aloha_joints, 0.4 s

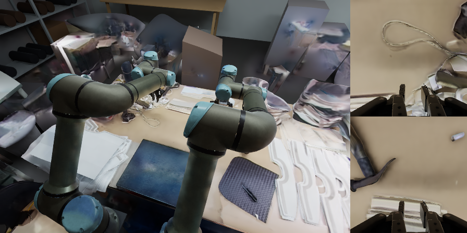R joints 86 -51 70 -110 -91 -7, 746 -155 95, 0 0 -100, -8 100 0, 28. L joints 82 -53 71 -109 -91 0, 744 270 113, 1 0 -100, 13 99 0, 28. Camera -68 -112 866, 66 20 -72, 29 -96 0
[1.433, -0.917, 1.235, -1.905, -1.580, 0.008, 0.32, 1.508, -0.884, 1.223, -1.925, -1.584, -0.125, 0.32]

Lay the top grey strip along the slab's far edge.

[1.375, -0.626, 0.811, -1.770, -1.579, -0.005, 0.32, 1.406, -0.691, 0.938, -1.835, -1.583, -0.250, 0.32]
